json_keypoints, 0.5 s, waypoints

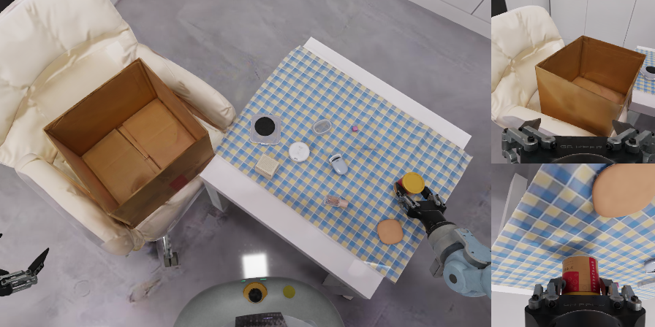R 369 -432 55, 78 2 -62, 6 99 11, 56. L 294 454 257, 75 -32 -59, -38 -93 2, 104. Camera 171 18 1075, 28 -3 -96, -10 -99 0
{"right": {"points": [275.4, -434.3, 129.6, 366.9, -469.1, 50.6, 371.1, -393.9, 58.7]}, "left": {"points": [204.3, 491.6, 327.1, 270.6, 396.2, 258.3, 317.1, 510.8, 255.3]}}

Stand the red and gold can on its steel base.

{"right": {"points": [271.8, -440.7, 110.7, 370.1, -454.0, 41.0, 368.7, -419.6, 41.0]}}
